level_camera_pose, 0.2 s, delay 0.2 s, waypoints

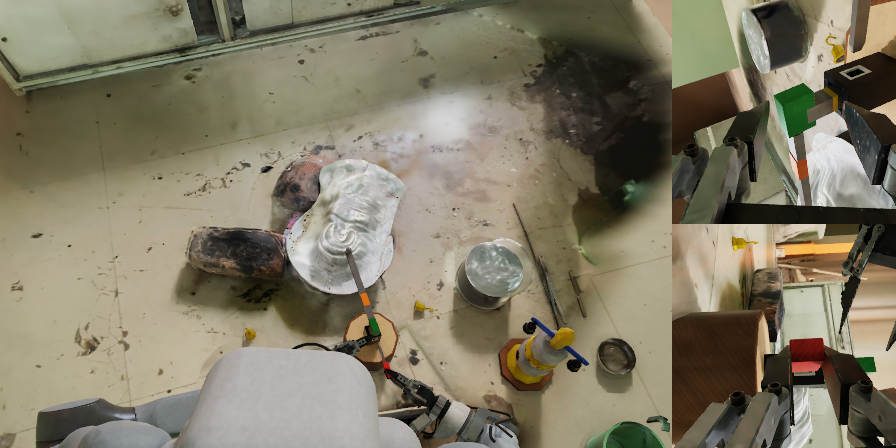R 149 1355 277, -82 0 57, 0 -100 0, 20. L 88 1285 338, 76 41 50, -47 88 -3, 48. Camera 1476, 1 89 45, 100 -2 0
R537839319418500557500400500020 L522821335576541550453588497048

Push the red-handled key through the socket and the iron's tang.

R537839319418500557500400500000 L526814341550573548418558498048
